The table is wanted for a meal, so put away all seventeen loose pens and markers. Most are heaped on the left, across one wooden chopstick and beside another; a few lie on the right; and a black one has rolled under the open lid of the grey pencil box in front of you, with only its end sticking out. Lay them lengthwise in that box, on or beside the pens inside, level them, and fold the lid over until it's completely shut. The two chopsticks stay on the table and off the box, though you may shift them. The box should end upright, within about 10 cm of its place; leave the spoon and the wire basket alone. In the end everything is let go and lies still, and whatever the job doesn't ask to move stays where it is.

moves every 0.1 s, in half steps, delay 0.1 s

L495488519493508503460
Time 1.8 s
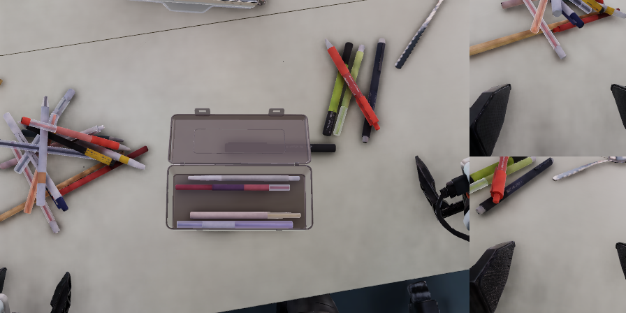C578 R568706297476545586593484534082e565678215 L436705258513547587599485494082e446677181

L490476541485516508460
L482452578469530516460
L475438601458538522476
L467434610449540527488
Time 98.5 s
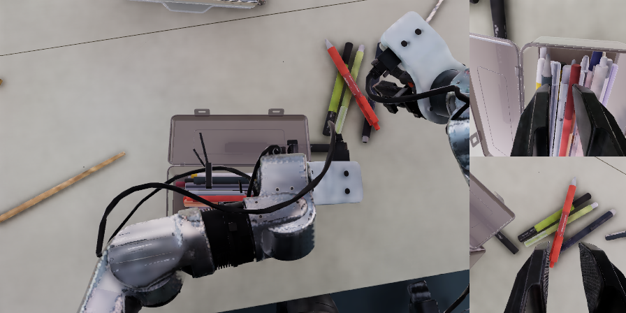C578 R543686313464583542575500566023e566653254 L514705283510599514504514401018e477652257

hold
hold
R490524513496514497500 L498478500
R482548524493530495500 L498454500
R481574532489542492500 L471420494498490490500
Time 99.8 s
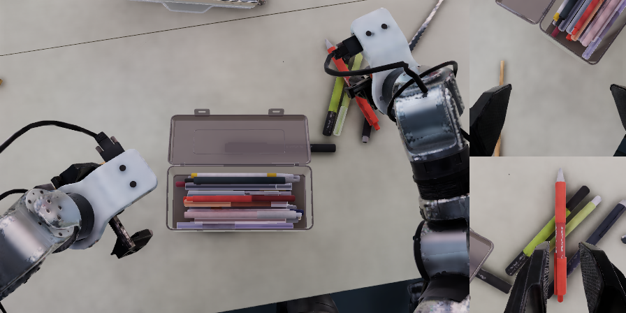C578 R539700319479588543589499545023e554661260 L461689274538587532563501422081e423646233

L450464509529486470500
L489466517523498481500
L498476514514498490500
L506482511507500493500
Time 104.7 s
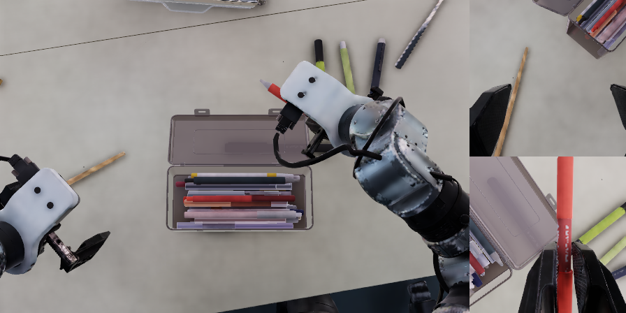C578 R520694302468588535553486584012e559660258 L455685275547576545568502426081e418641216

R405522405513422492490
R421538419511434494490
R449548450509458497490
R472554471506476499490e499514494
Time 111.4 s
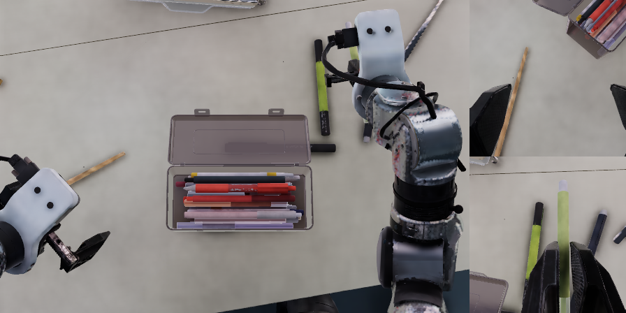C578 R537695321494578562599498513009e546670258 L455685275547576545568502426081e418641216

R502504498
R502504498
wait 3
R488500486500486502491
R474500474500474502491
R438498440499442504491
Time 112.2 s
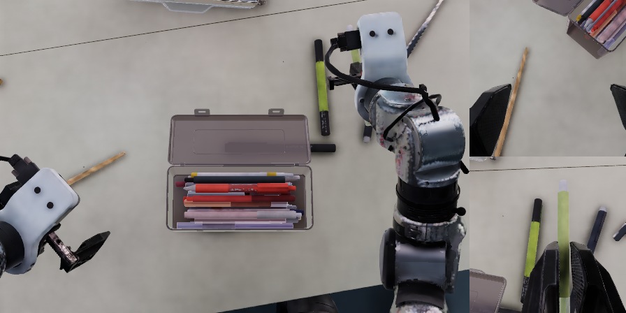C578 R537696319490579561598499517009e550670256 L455685275547576545568502426082e418641216

R408496411501414508491
R386496386498392510491
R365496374496382512491
R363498366494378513491
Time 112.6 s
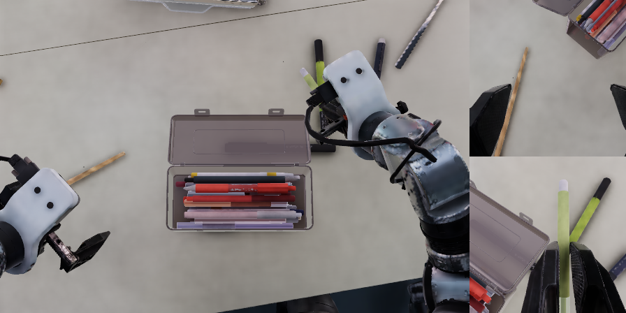C578 R524695306461578549580502560009e559668252 L455685275547576545568502426082e418641216

R369502361490378511491e523454510
R391518378491394509491e499472518
R407536395491410507491
R445550435495444503491
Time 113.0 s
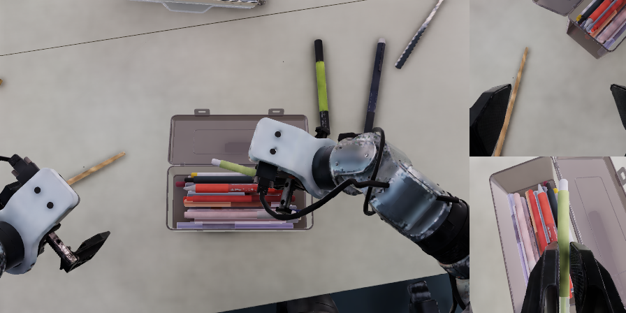C578 R501697281435576501516512598009e562662253 L455685275547576545568502426082e418641216

R472550469500468502491
R493536493502488500514
R498522502502496500509
R499508504502500500506
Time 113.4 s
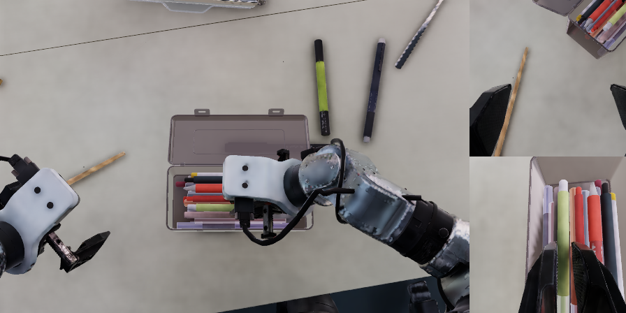C578 R497704277435575492502512599015e560664254 L455685275547576545568502426082e418641216

R499502504
R499500504
R499500506
R499500506
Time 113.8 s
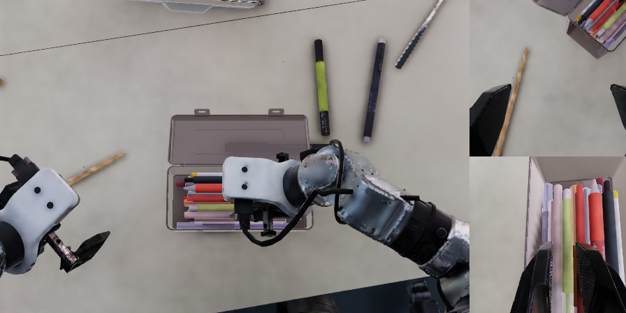C578 R497705277435575492501512599018e560665254 L455685275547576545568502426082e418641216

R499498506
R499498504
R499498504
R499498504
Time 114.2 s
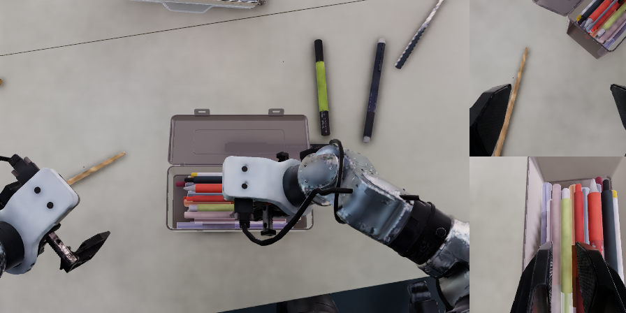C578 R497705277435575492502512599018e560665254 L455685275547576545568502426082e418641216

hold
R502482502500502502500
R502466502500504500500
R513452520500522500500
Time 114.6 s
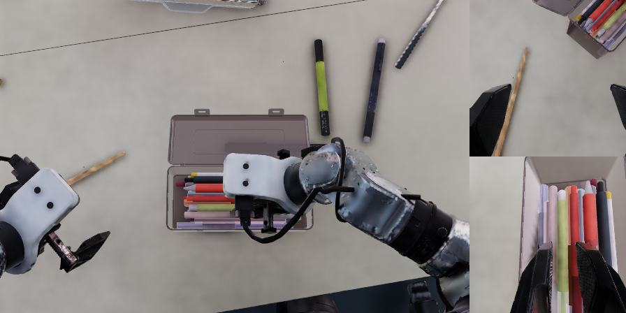C578 R497703278434575493503511599018e560665254 L455685275547576545568502426082e418641216

R525444538502538498500
R546462568505566497506
R562480586505586497506
R574494602505600495500
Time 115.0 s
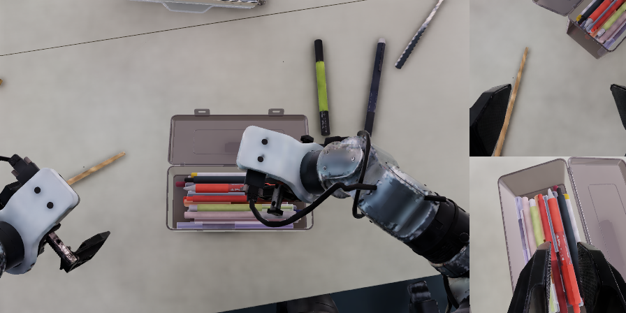C578 R504696289438576518537508592023e560665253 L455685275547576545568502426082e418641216

R579494609505606493500
R588498611502610490500
R595502607500610488500
R591510597498600488500
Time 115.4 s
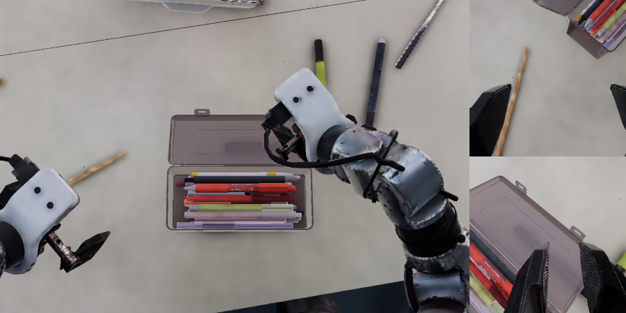C578 R517696308466577555587503550024e551672254 L455685275547576545568502426082e418641216

R576514584498590490500
R557532561497566491500
R544544545499546492500e491498503
R525530524501522492500e508498499
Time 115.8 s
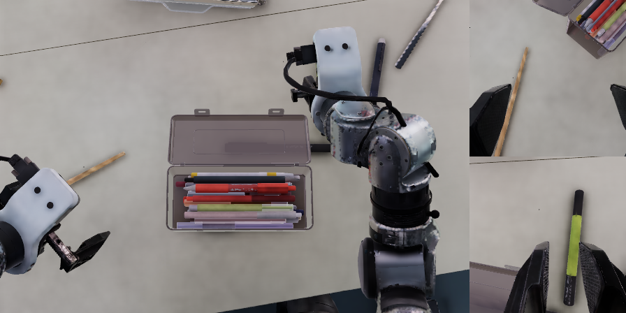C578 R528701320496579561600500507024e542674257 L455685275547576545568502426082e418641216

R500514510501504496500
R490500502
R492496501
R492494501
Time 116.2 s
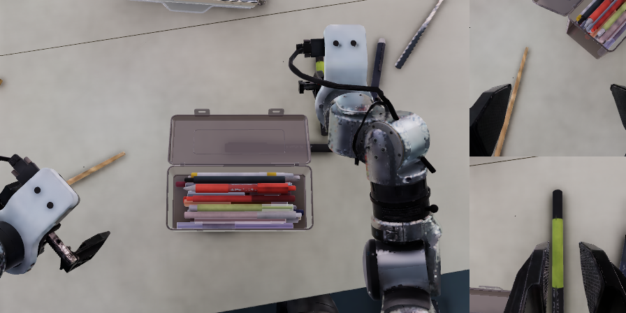C578 R529703320499579561600499503024e543673256 L455685275547576545568502426082e418641216

R492494501
R491494503
R495494503
R498496502
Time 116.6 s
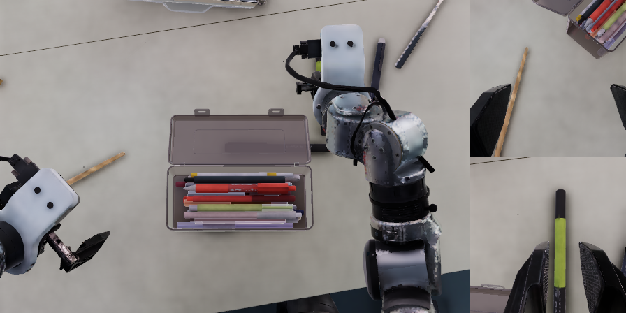C578 R529703320499579561600498504024e543673257 L455685275547576545568502426082e418641216

hold
hold
hold
hold
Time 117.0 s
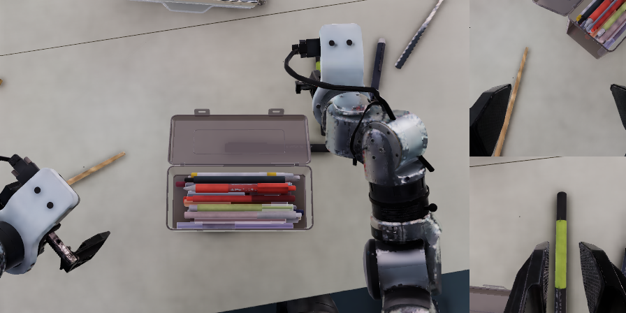C578 R528703321499579562600498505024e543673256 L455685275547576545568502426082e418641216

R498524500
R498550500502502500500
R504564501
R504564501
R502542500
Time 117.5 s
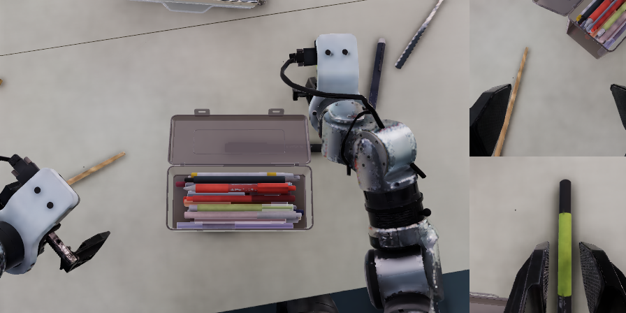C578 R528711321498578562600499504024e544675254 L455685275547576545568502426082e418641216

R504528499
R505516497
R505516493
R505514491494502497475
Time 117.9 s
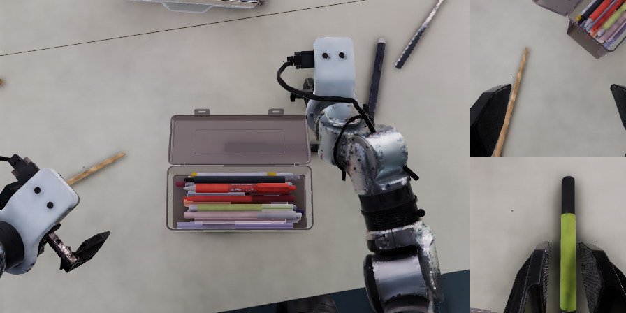C578 R527712322498577564600499504024e544676254 L455685275547576545568502426082e418641216

R505512491494502497475
R503512490494500499489
R502512490494500499490
R503478490494500499490
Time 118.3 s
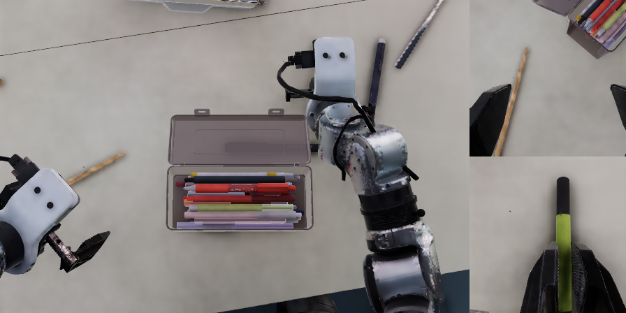C578 R528712322499577564600498504010e544675254 L455685275547576545568502426082e418641216

R503446490494500499490
R501412494
R502394498
R503432494
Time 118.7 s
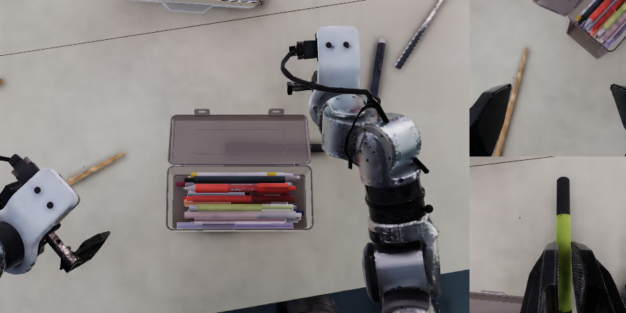C578 R528699322500578563600498504010e543673257 L455685275547576545568502426082e418641216

R501476492
R503500494
hold
hold
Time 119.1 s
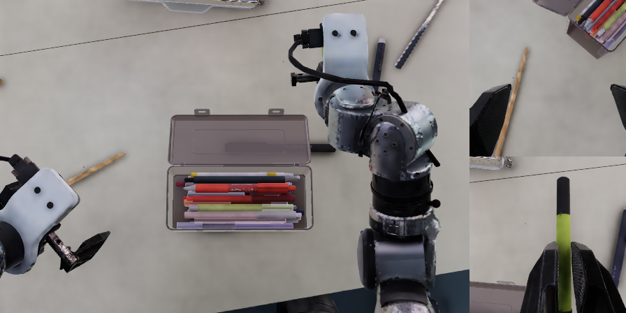C578 R528696321499578562600498504010e542671259 L455685275547576545568502426082e418641216

hold
hold
hold
R493500491500490500490
R487500482500482500490
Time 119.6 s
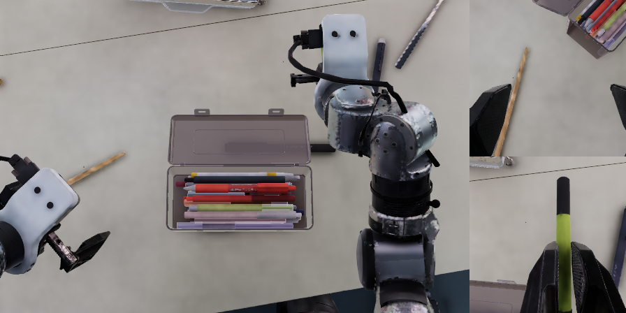C578 R528696321499578562600498504010e542671258 L455685275547576545568502426082e418641216

R468502457500456500490
R451506434498434498490
R435504411498412498490
R418504399498398500490e590458479
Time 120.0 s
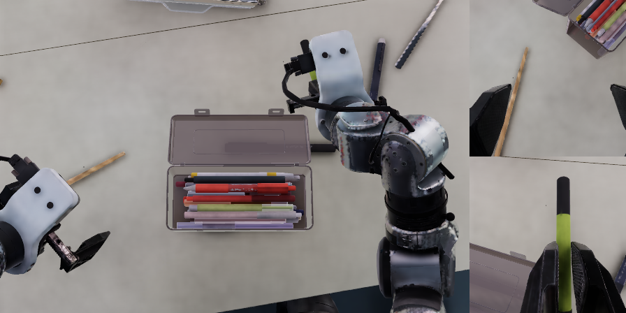C578 R522695312478578559592498538010e550670256 L455685275547576545568502426082e418641216

R414508388496392499490e585442485
R407510383494392501490
R406510385493392503490
R421504395500396502490
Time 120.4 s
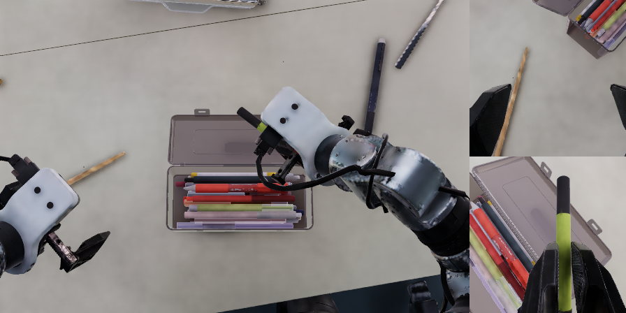C578 R507695293447579531550499587010e561662254 L455685275547576545568502426082e418641216

R440526414500414500490
R454544430500430500490
R473554462500458500490
R488554486504478501490
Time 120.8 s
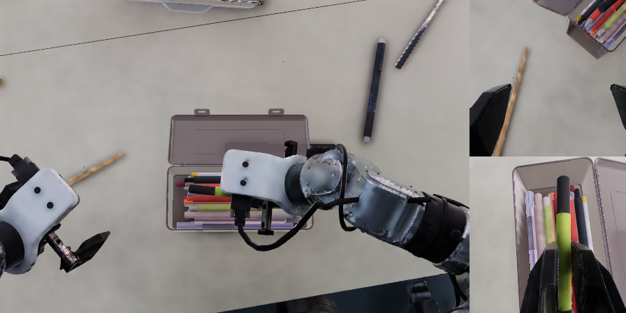C578 R497700279438578502505501600010e562659256 L455685275547576545568502426082e418641216

R500540502504494501514
R503526507502500500511
R505510509502504500507
R505506509
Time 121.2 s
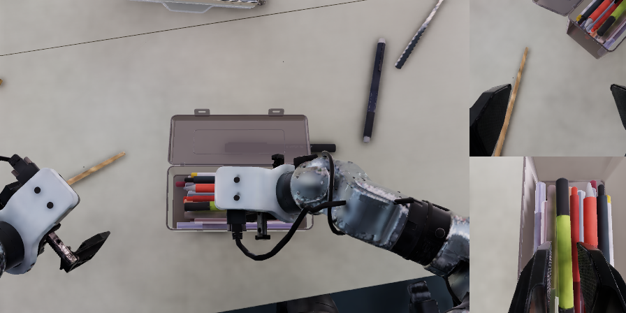C578 R496705278438578500501500600020e561661255 L455685275547576545568502426082e418641216

R505502509
R505502509
R505502509
R505502509
R505502507
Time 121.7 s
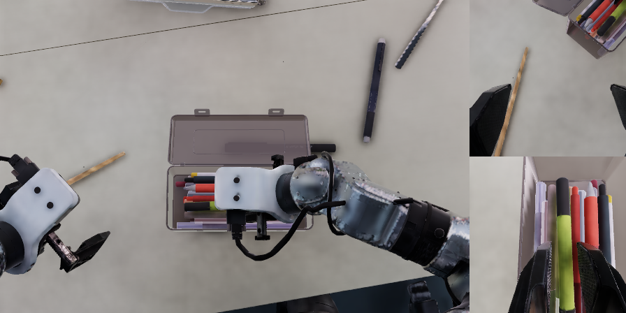C578 R496705278437578501501500600020e561662255 L455685275547576545568502426082e418641216

R505502507
R503500505
hold
hold
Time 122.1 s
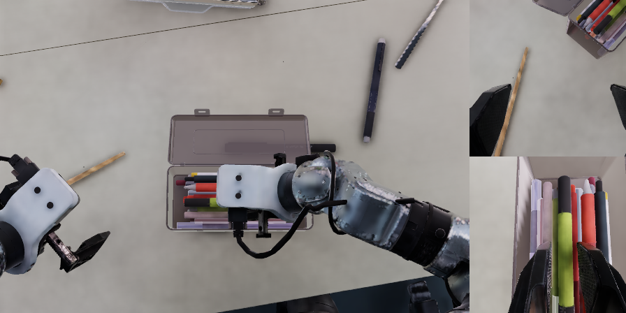C578 R497706279438578502503500600020e561661255 L455685275547576545568502426082e418641216

R502482502
R502464502
R514444514500516500500
R527436524500532502500
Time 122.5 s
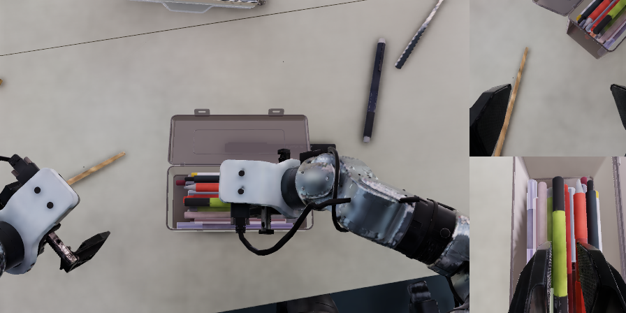C578 R498701281438579505506499600020e562660254 L455685275547576545568502426082e418641216

R554454547500558502505
R569474563499576504505
R589490578497594504500
R598490590500604502500
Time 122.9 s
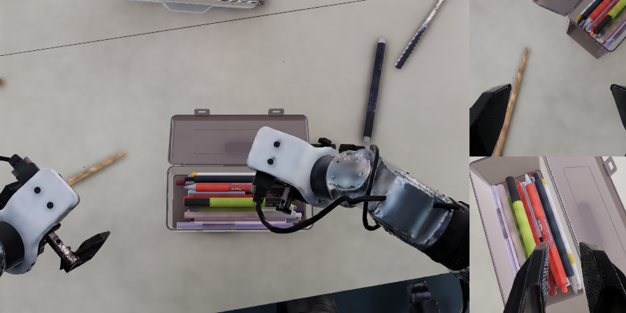C578 R511697291446579531548499588025e565661252 L455685275547576545568502426082e418641216

R605490593500608502500
R610490591500608502500
R614494590500608502500
R614498586498608502500
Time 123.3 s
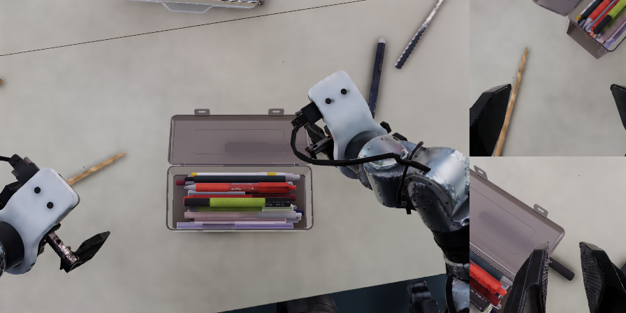C578 R529696307477578558592498538025e562667250 L455685275547576545568502426082e418641216

R602504576498596502500e472502522
R587508568500584502500e476492525
R560528547502560500500
R535544534500540498500
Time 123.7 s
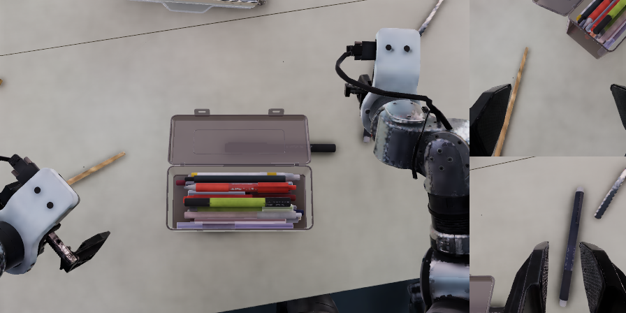C578 R545699318509579561599500487025e557669253 L455685275547576545568502426082e418641216

R517530519503518496500
R505512509503506496500
R495496507
R493496503
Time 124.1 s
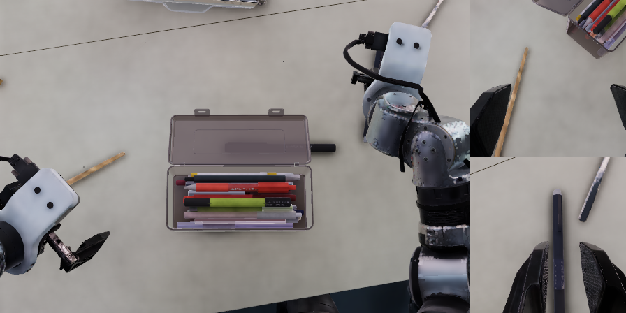C578 R548703320516579559597498477025e555670254 L455685275547576545568502426082e418641216

R491496503
R491496503
R491496503
R493496503
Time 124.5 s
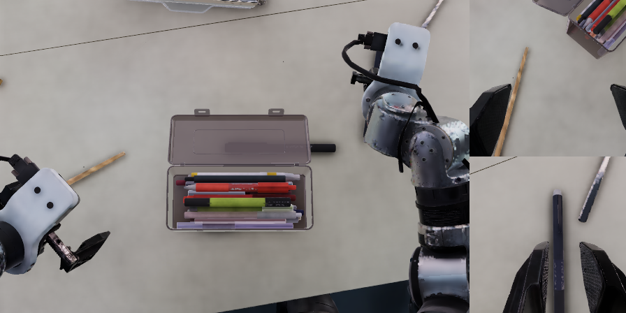C578 R548703320516579560597497478025e555670254 L455685275547576545568502426082e418641216

R496496501
R498498502
hold
hold
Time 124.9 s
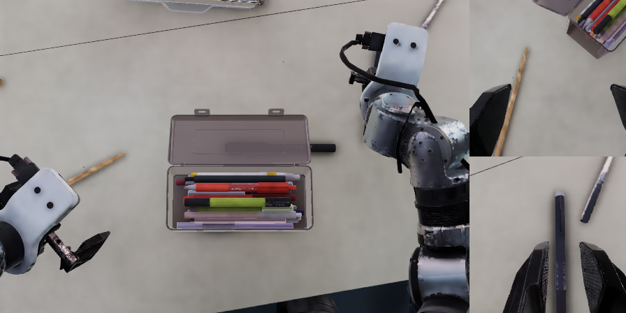C578 R547703320516578560598497478025e555670254 L455685275547576545568502426082e418641216

hold
R500524500
R500546500500498502500
R504560499
R507560497
R504542499
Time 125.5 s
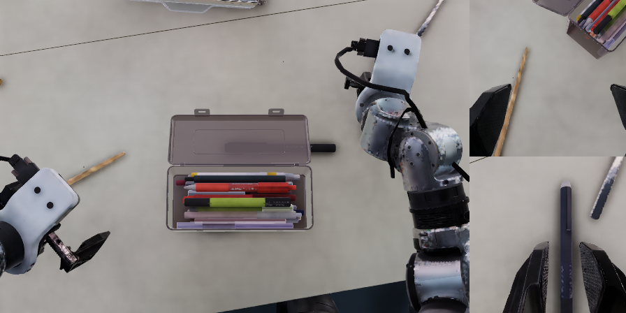C578 R546709321513578561598499480025e554672253 L455685275547576545568502426082e418641216

R507526497
R507514497
R507510495
R505508495496500497475
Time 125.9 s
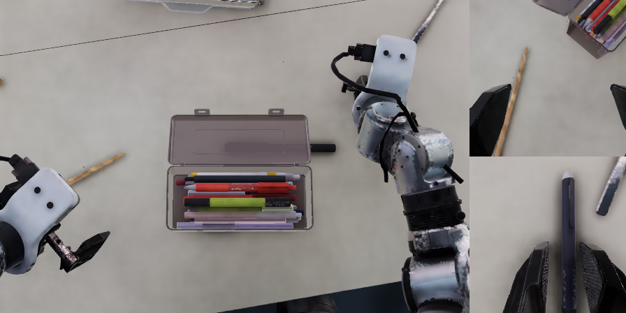C578 R546712321514578562598499479025e553673252 L455685275547576545568502426082e418641216

R505506495496500497475
R505506493496500497488
R503506492496500499489
R503472494496498499489
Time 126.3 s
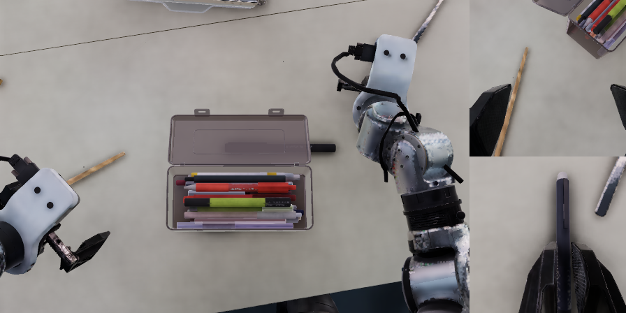C578 R546712321514578562598499479011e554672253 L455685275547576545568502426082e418641216

R505438495
R503406496
R498394498
R499432496
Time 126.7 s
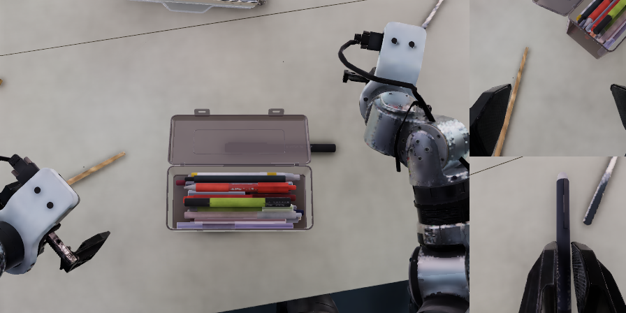C578 R547699321515578561598497480011e555669255 L455685275547576545568502426082e418641216

R501472494
R505496495
R504498499
hold
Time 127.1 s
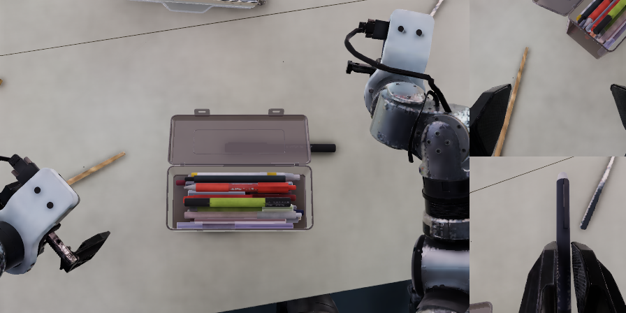C578 R546695321514578560598498480011e555667256 L455685275547576545568502426082e418641216

hold
hold
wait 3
R491500491500492500490
R484502483500484500490
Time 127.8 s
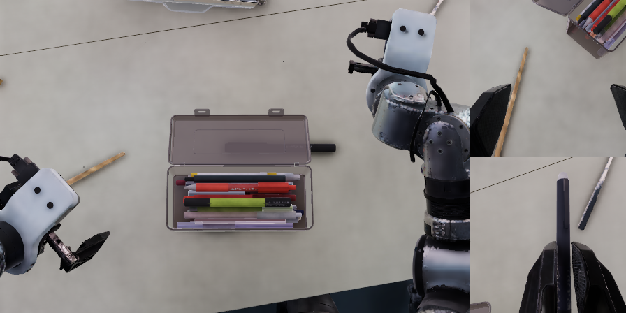C578 R547695321514578560598498481011e555667256 L455685275547576545568502426082e418641216

R461500464502462502490
R441498449503444505490
R414496428505418507490
R398496414505402509490
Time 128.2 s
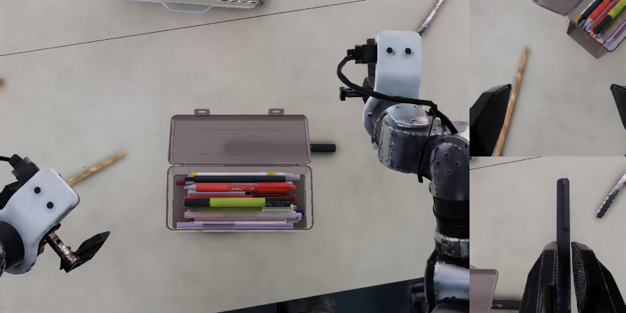C578 R540695314497578563600500505011e559668252 L455685275547576545568502426082e418641216

R392500401501394506490
R390502396499392506490e544462478
R391504394497392508490e532458491
R393506395497394510490
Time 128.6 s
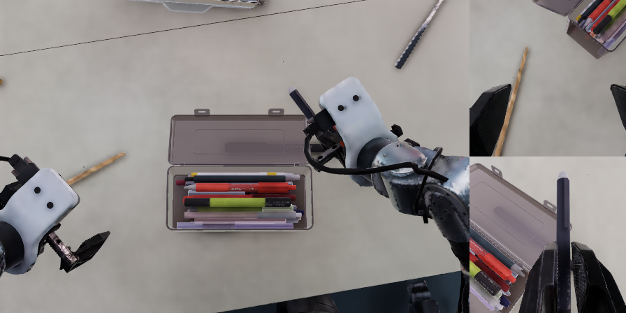C578 R520694296452576543572506569011e567663248 L455685275547576545568502426082e418641216

R394504399497396510490
R405504405497402508490
R427518420497420504490
R445530435496436501490
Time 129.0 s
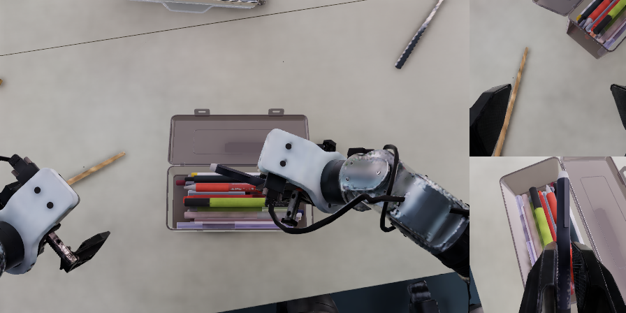C578 R503694280432573506520511597011e567659250 L455685275547576545568502426082e418641216

R468538461498462502490
R484540483500480500490
R494532497500494500514
R498522502500498500509
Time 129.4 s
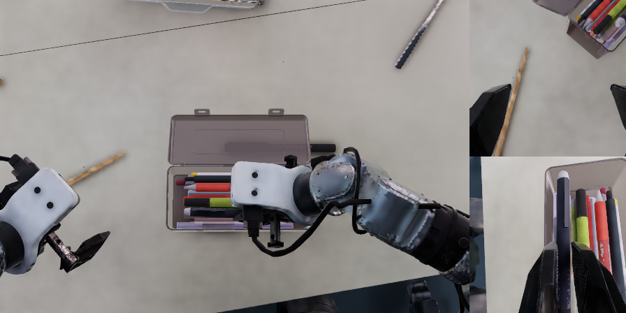C578 R498700274432573493502512599013e564661252 L455685275547576545568502426082e418641216

R500512502500500500506
R500506502
R498504500
hold
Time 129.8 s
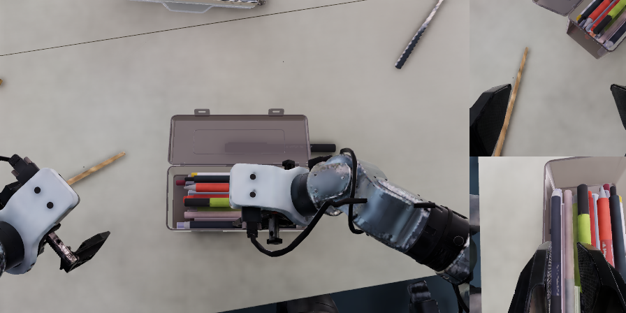C578 R498701275432573493502512599020e564662252 L455685275547576545568502426082e418641216

hold
hold
hold
R503490505
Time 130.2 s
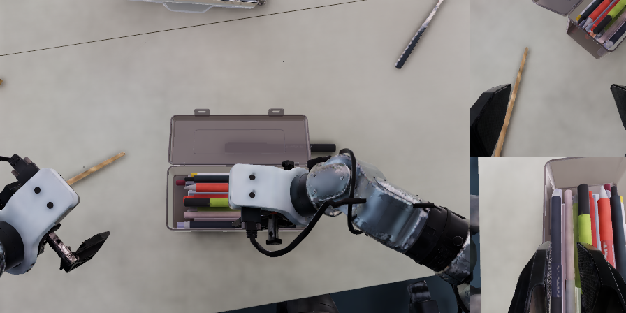C578 R498701275432573493502512599020e564660253 L455685275547576545568502426082e418641216

R507478509500500498500
R544468541505498481500
R579464569509498467500
R613488596513498451505
R628512604512500445505
